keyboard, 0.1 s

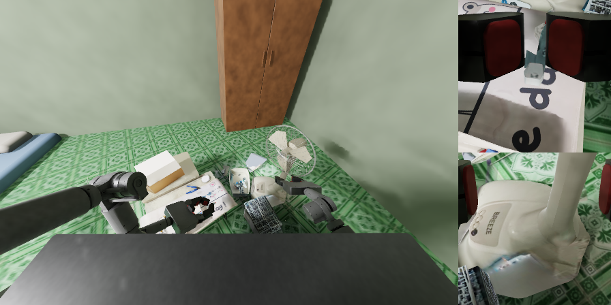R 420 842 559, 2 68 73, 100 -2 -1, 106. L -139 882 387, 60 56 56, 68 -1 -73, 3. Base. Camera 995, -1 70 71, 100 1 0

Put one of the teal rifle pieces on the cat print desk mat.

L> d7 w1 x3
